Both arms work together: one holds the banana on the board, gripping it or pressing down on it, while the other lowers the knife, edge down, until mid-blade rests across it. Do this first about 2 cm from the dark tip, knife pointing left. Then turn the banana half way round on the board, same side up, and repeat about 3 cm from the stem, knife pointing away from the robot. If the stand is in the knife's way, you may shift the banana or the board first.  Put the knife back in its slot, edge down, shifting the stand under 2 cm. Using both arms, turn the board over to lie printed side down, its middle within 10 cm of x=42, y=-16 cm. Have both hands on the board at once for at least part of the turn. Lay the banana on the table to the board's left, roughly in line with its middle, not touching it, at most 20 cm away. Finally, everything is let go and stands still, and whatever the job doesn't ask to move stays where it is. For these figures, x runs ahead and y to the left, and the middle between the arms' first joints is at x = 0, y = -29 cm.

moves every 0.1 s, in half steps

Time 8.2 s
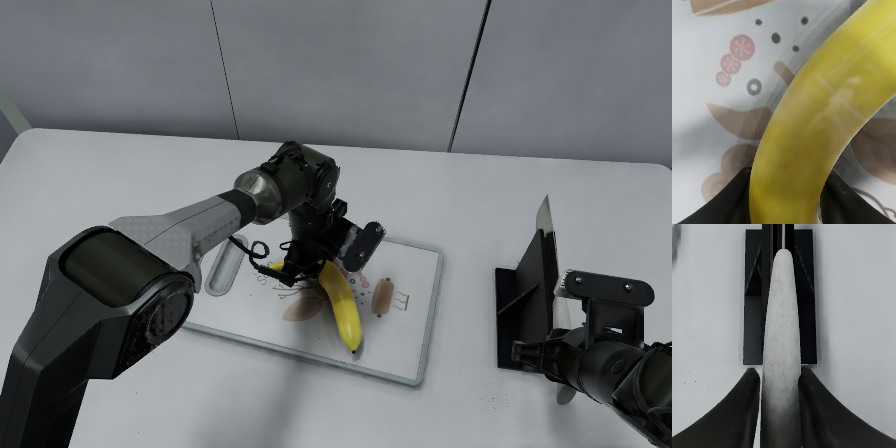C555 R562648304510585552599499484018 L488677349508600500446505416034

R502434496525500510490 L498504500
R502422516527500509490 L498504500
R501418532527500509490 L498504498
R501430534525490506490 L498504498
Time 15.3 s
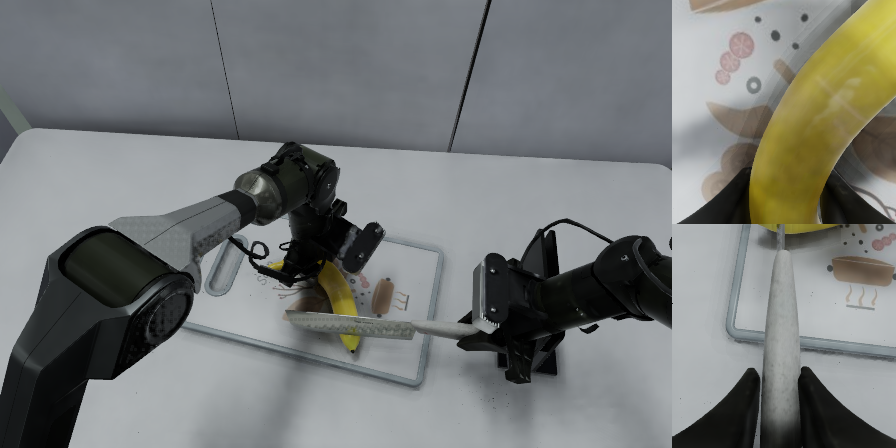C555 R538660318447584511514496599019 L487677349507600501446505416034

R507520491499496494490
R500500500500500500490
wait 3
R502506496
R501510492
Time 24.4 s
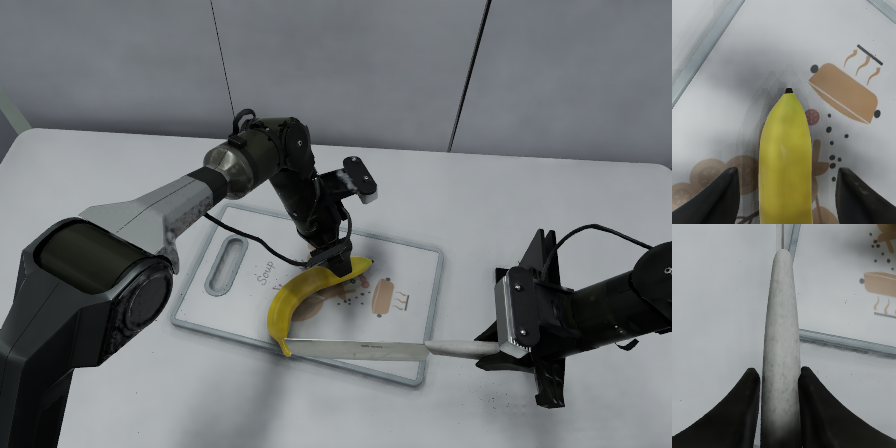C555 R540650309446584508507495600018 L496668347535593492529481406051

R480496442498530504490 L503550494492492501500
R482496441498536504490 L505544493494494501500
R487496447498538504490 L506538495
R492496459498540504490 L504528500
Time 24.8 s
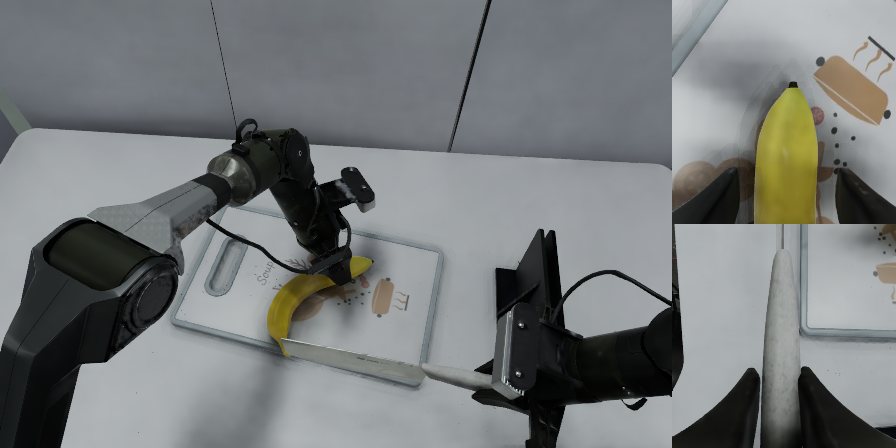C555 R538649297448583519526495596018 L496673346535593489532477408051

R494496464498540504490 L504520500
R497498470498540504490 L502518500500498502492
R499500472498540504490 L502516500500498502492
R502502478500540504490 L502516500500498502460
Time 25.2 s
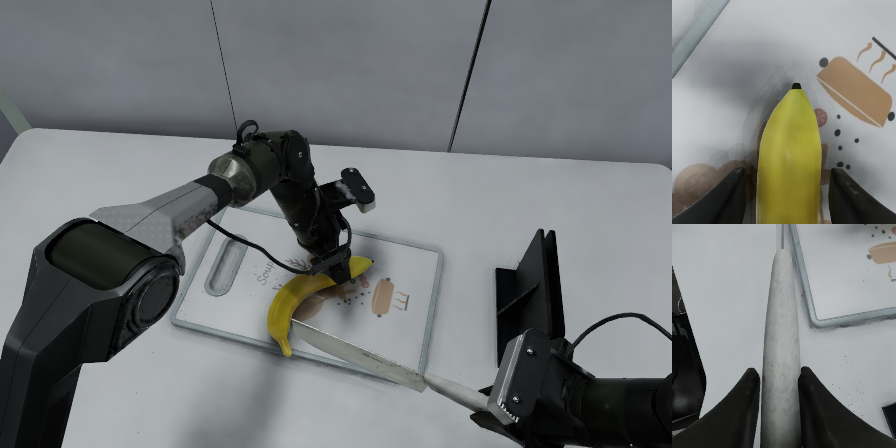C555 R538648291451582529545496589018 L496674347535593490532478408037

R504502481500538502490 L502516498498498502460
R505502485500538502490 L502514496498498502470
R505502489500538502490 L502512498498498502471
R503502492502540502490 L498494504498484502472
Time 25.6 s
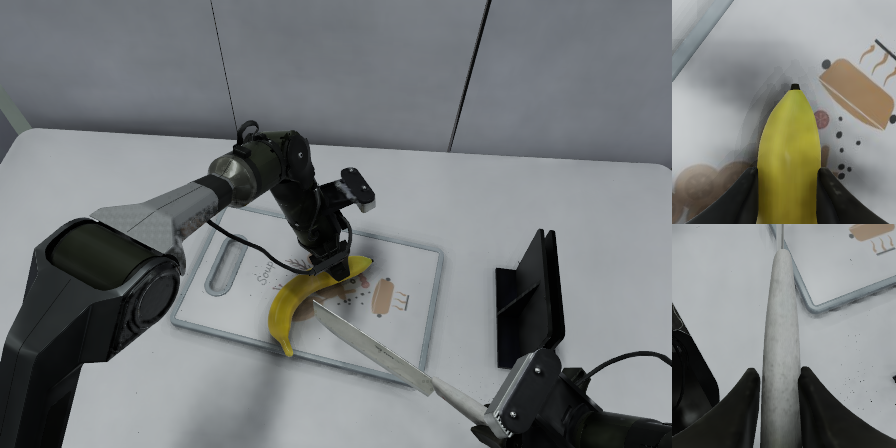C555 R538648286457582537562497578018 L496674347535593490534477409030

R502502496502540502490 L493476509500468502472
R500500500504540504490 L489478513500456500490
R498500502504538504490 L486482517502452500490
R494498505505538506490 L484482522502452500490
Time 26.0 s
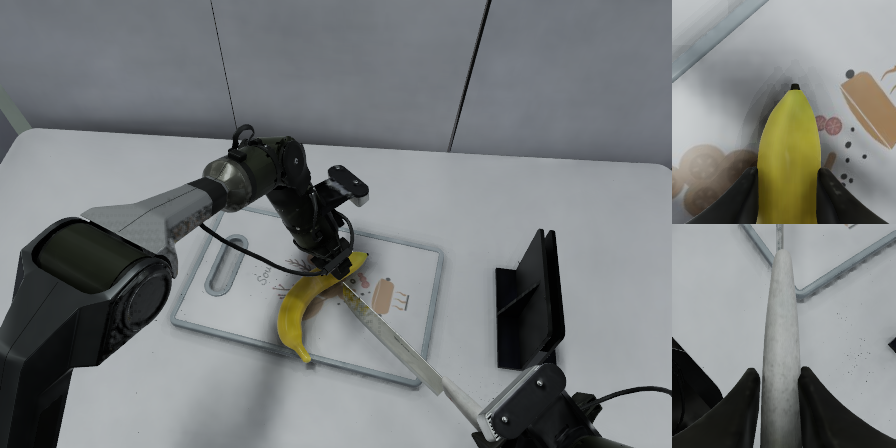C555 R539649284467583545577496563018 L495674347536593497554476419029

R491498507507538505490 L482482524504450500490
R487500509507536505490 L480482524504450500490
R487504507502536504490 L478482524504450502490
R483508510502536504490 L478482522504450502490
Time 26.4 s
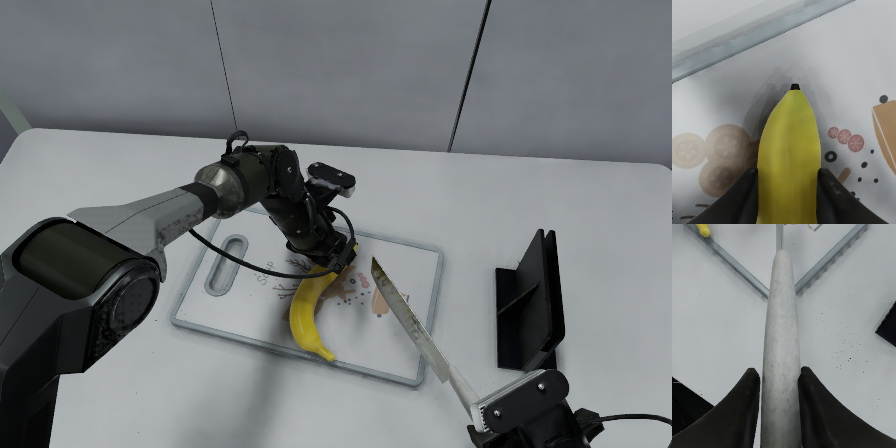C555 R538648284475581553588496547018 L494674349534594505573477435029

R477508510502536504490 L476482522506450501490
R469506515502536504490 L476482520506450499490
R466506517502534504490 L478482518506450499490
R460510522502532504490 L479484514506452499490
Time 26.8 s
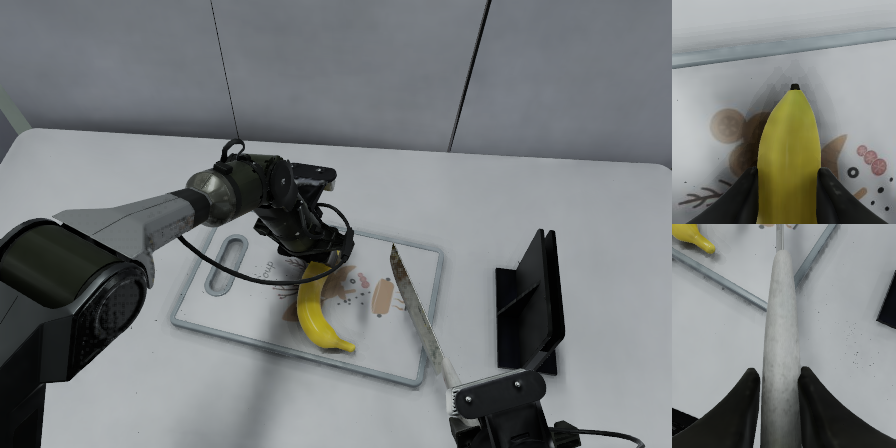C555 R532650286487581557597497526018 L490674351530594516590478462029

R454514525502532502490 L479484512504452502490
R446518527502530502490 L477484512504452502490
R437518530504526502490 L477486510504450502490
R429522533504522500490 L477492508504452500490
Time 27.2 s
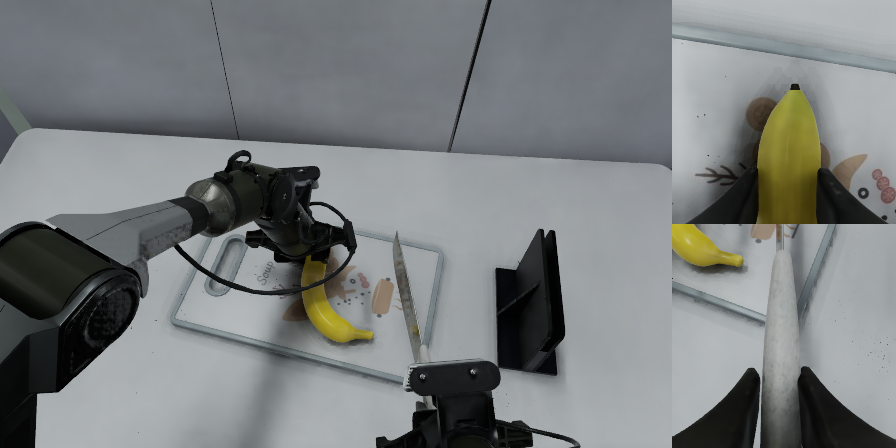C555 R523653290496581559600499509018 L488674351523594524597479489029

R429522533504518500490 L480498506504456500490
R444518526502512500490 L482500506504468502490
R454514523502510500490 L482502504504472502490
R460512520502510498490 L482506502502474502490
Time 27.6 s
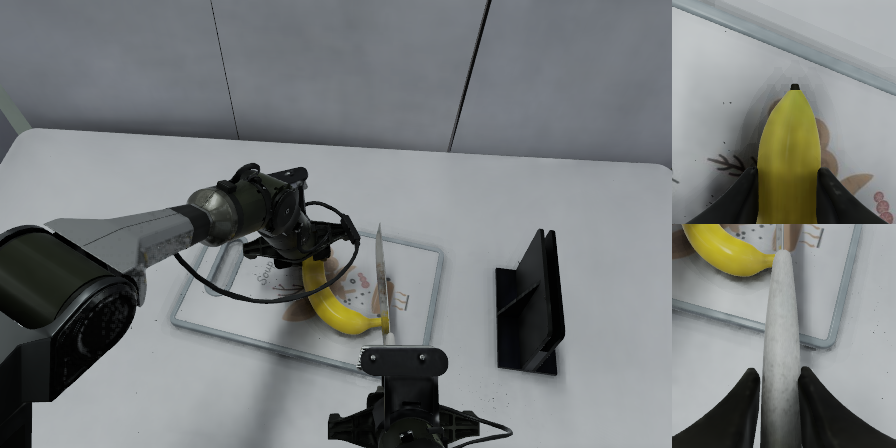C555 R513656294500580560600499501018 L487674352518594530597479508029

R464512518502510498490 L482508502502474502490
R471512511502510498490 L482510500500478504490
R482510506500506498490 L484510500500486504490
R486508503500506498490 L486510499500494504490
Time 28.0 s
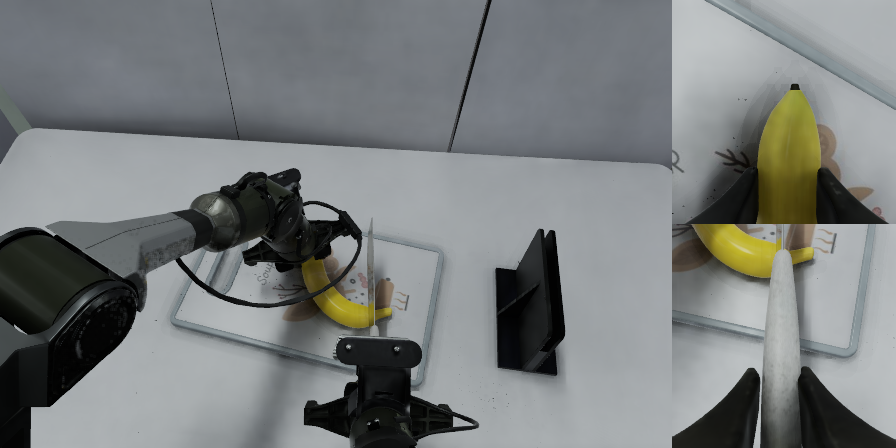C555 R508657296503580560600499496018 L486674352515593533596478520029

R486508505500506498490 L486510497
R484508506502506498490 L486510497
R484508506502506498490 L486510497
R486506505500506498490 L486510499499502506490
